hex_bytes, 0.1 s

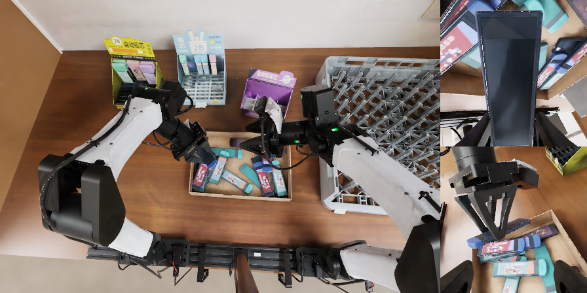R 31 560 251, -91 39 13, 27 33 90, 62. L -84 628 224, 52 82 -23, 75 -31 58, 30. Camera 750, -7 93 37, 100 7 0

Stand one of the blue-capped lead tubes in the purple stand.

8288028428627EC7EB5728088007E67C67DB727CBB
